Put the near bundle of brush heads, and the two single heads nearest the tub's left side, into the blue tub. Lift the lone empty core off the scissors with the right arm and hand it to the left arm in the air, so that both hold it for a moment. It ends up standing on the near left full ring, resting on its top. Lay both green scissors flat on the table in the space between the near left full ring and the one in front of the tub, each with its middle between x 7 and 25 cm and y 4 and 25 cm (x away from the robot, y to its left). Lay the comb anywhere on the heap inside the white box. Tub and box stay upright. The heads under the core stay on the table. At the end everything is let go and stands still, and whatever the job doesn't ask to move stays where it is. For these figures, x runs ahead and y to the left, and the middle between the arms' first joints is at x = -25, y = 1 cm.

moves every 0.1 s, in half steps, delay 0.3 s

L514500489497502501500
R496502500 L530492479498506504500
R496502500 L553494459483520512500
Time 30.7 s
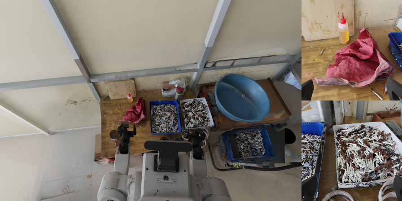C561 R582818364509535593600497491090e563807205 L454814373505533594600500495089e451808213

R497502501 L567492448471534519500
R496502500 L573484440465544527467
R496504500 L575482436464546529467
L572498441465546527480
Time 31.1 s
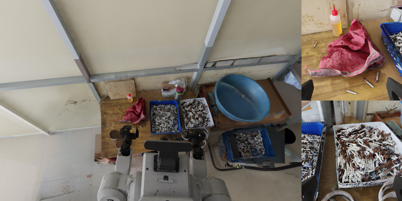C561 R582818364509535593600497491090e563807205 L461816367511542590599502487089e448806211

L568514451476548522500e432498536
L531512473480528519500e652526497
L505504494489506510500
L524528483474516512500e682534505
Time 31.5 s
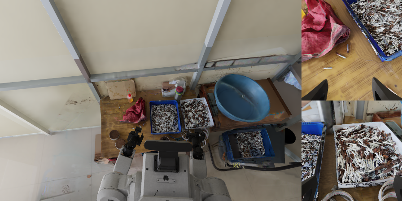C561 R582818364509535593600497491090e563807205 L476816354527565571589511456054e432805214

L541560466458534522500e644534533
L549594457446548530500e590534563
L550616455438558537500e527536593
L549628453434562540500e480534612
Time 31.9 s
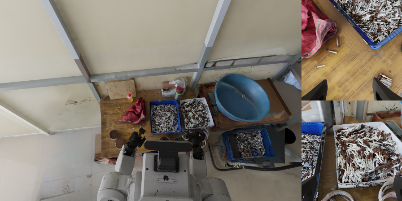C561 R582818364509535593600497491090e563807205 L480819351530572562582515444055e440807216

L550632451434566541500e453530626
L534612461450550536500e475524594
L517588477467534527500e503516559
L506544496488514512500
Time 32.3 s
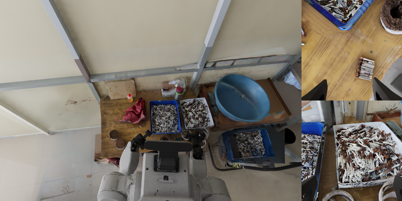C561 R581818364509536593600497491090e563807205 L488833345532588535564507423055e447811223

L504506502
L501494503
L498494504
L497494501
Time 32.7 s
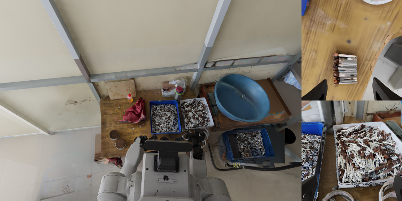C561 R581818364509536593600497491090e563807205 L491848340523597511548499412055e446814232

L498494504
L499496502
hold
hold
L499514506
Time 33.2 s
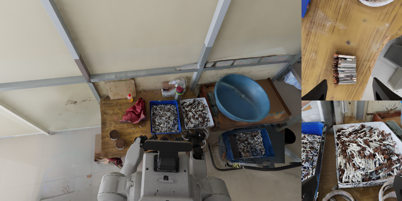C561 R581818364509536593600497491090e563807205 L492847340524596512547499412055e447814232

L497530512500496500500
L496538513e570500484
L498540508e583498480
L511538501e577496479
L515536496
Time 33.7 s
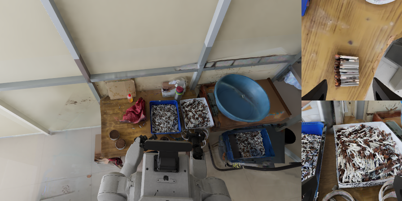C561 R581818364509536593600497491090e563807205 L490850342523597512548499412055e449814232

L505522498
L496508503
L496502503501498503462
L499500502501498503462
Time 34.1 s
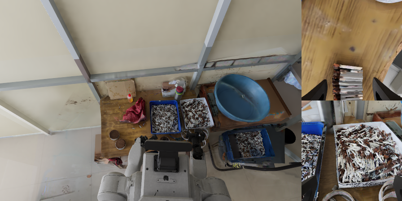C561 R581818364509536593600497491090e563807205 L492856342524596511548498412055e460813230

L496500503502498501475
L497502501500498500484
L499500502500500500484
L500500500500500500484
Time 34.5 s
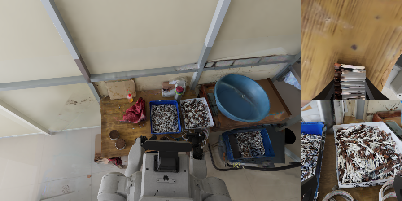C561 R581818364509536593600497491090e563807205 L491857342523597511549499413034e460813230

L500492500
L500482500
L500470500e518500500
L498462499e520500501
L504466500
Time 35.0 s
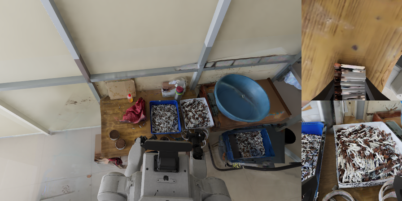C561 R581818364509536593600497491090e563807205 L491857342523597512549499413034e460813230

L506472501
L502486501
L502494501e509500500
hold
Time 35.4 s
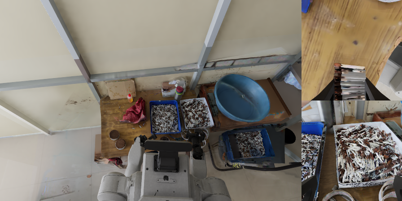C561 R581818364509536593600497491090e563807205 L490851342523597512549499413034e462813230

L504498497
L504498497
hold
hold
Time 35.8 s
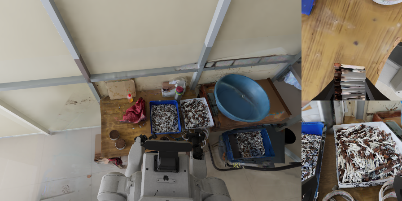C561 R581818364509536593600497491090e563807205 L491850343522597512549500413034e462813230

hold
L508486511503502495490
L515472520507504490490
L526444539508526488490
L533424556508546488490
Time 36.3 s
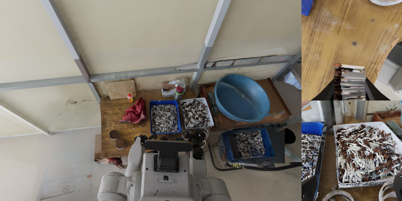C561 R581818364509536593600497491090e563807205 L491849342523597512549499413034e462814231

L535418575507558495490
L531426584507562503490e322498701
L536454586503562512490e306474729
L544470594499570521490e314450759
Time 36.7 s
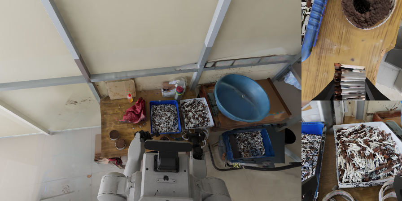C561 R581818364509536593600497491090e563807205 L498839348535593509530498405034e459815241

L544502612501582529490e353436771
L550524632504592533490e392422781
L552556638505602531490e422416773
L553584645504610529490e449408764
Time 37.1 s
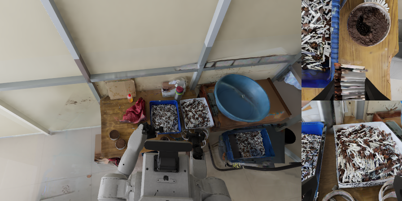C561 R581818364509536593600497491090e563807205 L505832357536593503505501400034e445816262

L543590642506596525490e462410737
L532590637505582522490e472414711
L516574619505564518514e479424674
L504556597504548515513e482436635
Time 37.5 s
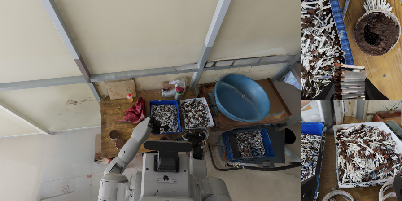C561 R581818364509536593600497491090e563807205 L514836365530595494476501403034e439812282

L492544581506532512511e486450598
L486524553503516508500e489468561
L486504533503502504500
L494496513
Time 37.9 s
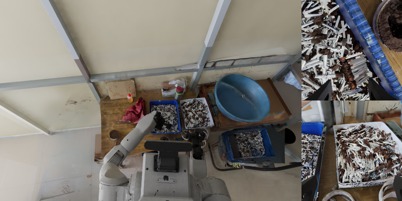C561 R581818364509536593600497491090e563807205 L519844375522597488451500413045e437805300

hold
hold
hold
hold
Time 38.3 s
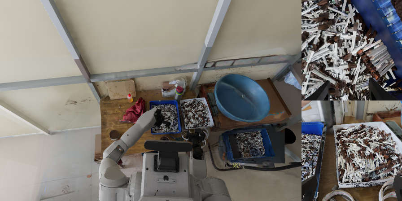C561 R581818364509536593600497491090e563807205 L517845381519598488447500415046e436802306

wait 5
L497484501
L496466500
L472456507504510502500e451468532
L451454510503520504500e429454541
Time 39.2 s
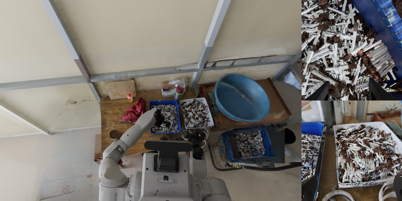C561 R581818364509536593600497491090e563807205 L517845381519597488447500415046e435801307

L406454530510542507476
L382454543516558508476
L378474533515564510487e392426530
L381488525513566511500e391420528
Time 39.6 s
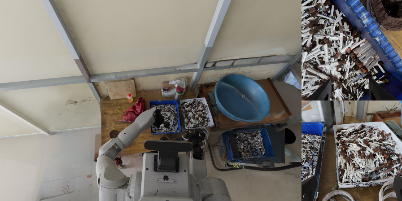C561 R581818364509536593600497491090e563807205 L513839379518597486437500422041e427797310

L396512523514572509500e407428518
L398522533518572509500e425440508
L432546527516564508500
L463570513514560509500
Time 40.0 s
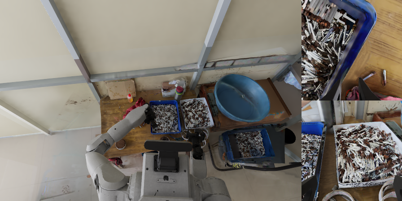C561 R581818364509536593600497491090e563807205 L493837383509599489410503457021e410786315

L491570500506540505500
L503558493501520503500e503496508
L509526500500508500500e503492512
L501498512
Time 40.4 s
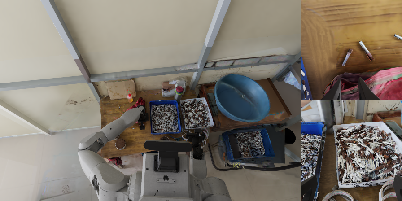C561 R581818364509536593600497491090e563807205 L479847389500600499400500499021e401779315

L500484518
L499490511
L500496504
L500498504
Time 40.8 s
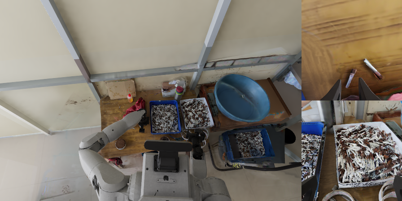C561 R581818364509536593600497491090e563807205 L481853386501600498400501506021e401779316

L501498503
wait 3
L498504499
L499512497500498500500
L500512496
L501514494e493486510
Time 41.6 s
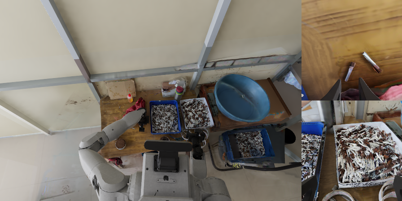C561 R581818364509536593600497491090e563807205 L481852388501600499400501506021e401779316

L503516493e492482512
L500510500
L495502511
L497508507
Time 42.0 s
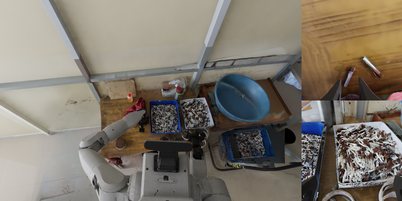C561 R581818364509536593600497491090e563807205 L481855386500600499400500507021e401779317

L497512501
L500514500e497486512
L501518498e496484513
L499512502
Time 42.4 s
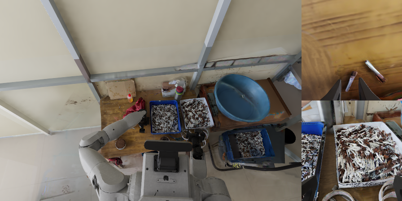C561 R581818364509536593600497491090e563807205 L481857387500600499400500506021e401777318

L497508507
L497514501
L500512500
L500500500
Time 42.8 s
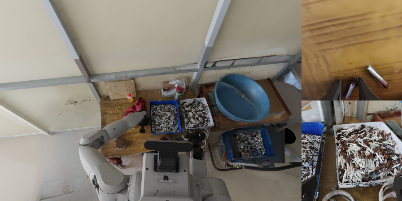C561 R581818364509536593600497491090e563807205 L481859387500600499400500507021e401776320

L500500500500500500500
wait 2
L499504497
L499506497
L498506499500500500478
L500504500500500500478
L496504500499500502490
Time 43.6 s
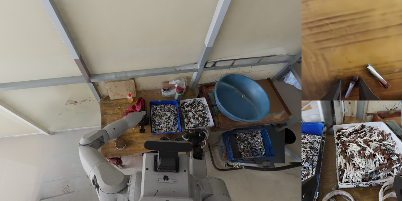C561 R581818364509536593600497491090e563807205 L481859387501600499400501506021e401776320

L494504499
L494504499
L494504499
L496494500
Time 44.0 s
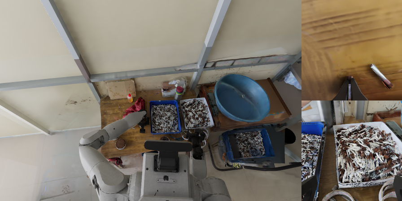C561 R581818364509536593600497491090e563807205 L482859387502600499400502506003e401776320

L496484500
L500470500e485474513
L507460499e483468516
L505454509
L504456515
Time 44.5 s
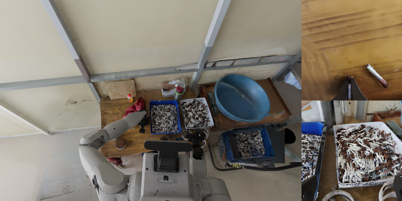C561 R581818364509536593600497491090e563807205 L481859386500600498400500506003e401775320

L505476507
L506488501
L507494499
L505494498
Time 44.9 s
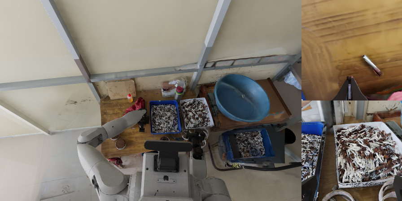C561 R581818364509536593600497491090e563807205 L481853387499600499400499507003e399771322

L505494498
L506494496
L505496498
L504498500
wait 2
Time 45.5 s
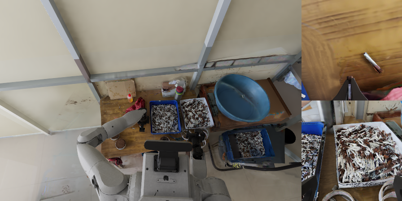C561 R581818364509536593600497491090e563807205 L482852387500600499400500507003e399771322

L504482500
L508462502500498500497
L516428503494488499497
L524400514490480497497
L544408523490478497497
L559432526492480498497
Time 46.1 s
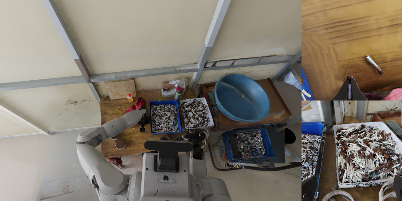C561 R581818364509536593600497491090e563807205 L483849385500600496400500505003e399770323

L587476522490482497497
L604508514488484497497e584506551
L604542514487480498497e594514545
L598556518487478498497
